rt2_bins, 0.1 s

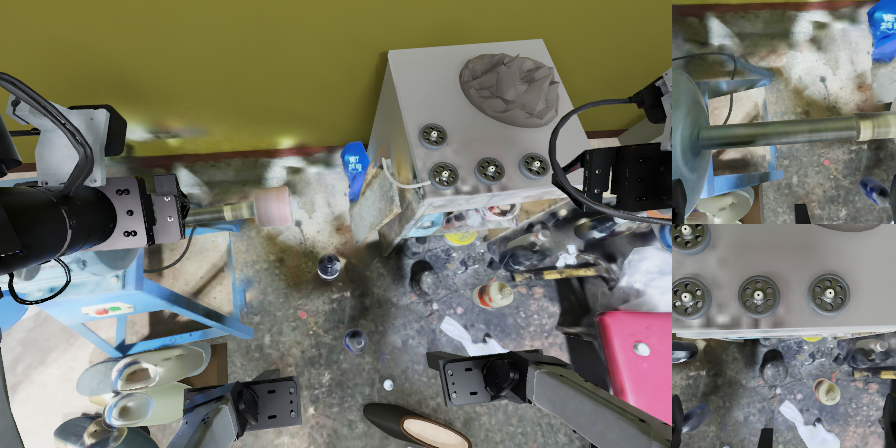R 272 -284 665, 48 -1 -88, 1 -100 2, 98. L 277 287 660, 46 -1 -89, 0 -100 0, 98. Camera 121 80 1006, 31 -6 -95, -10 -99 3

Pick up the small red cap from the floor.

0 128 134 122 127 131 136 14 128 128 128 128 128 128 0
